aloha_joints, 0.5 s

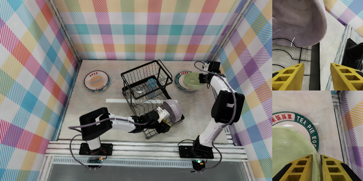R joints -12 109 81 -24 3 -10, 484 -420 124, 58 -19 -80, -10 -98 16, 12. L joints -69 99 44 23 7 -25, 145 -128 99, 18 -83 -52, -78 -45 44, 41. Camera -148 49 962, 53 2 -85, 3 -100 -1
[-1.206, 1.724, 0.776, 0.396, 0.125, -0.443, 0.44, -0.212, 1.895, 1.410, -0.427, 0.050, -0.182, 0.13]

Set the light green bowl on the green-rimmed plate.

[-1.207, 1.711, 0.798, 0.456, 0.083, -0.435, 0.45, -0.248, 1.973, 1.444, -0.230, -0.090, -0.067, 0.00]
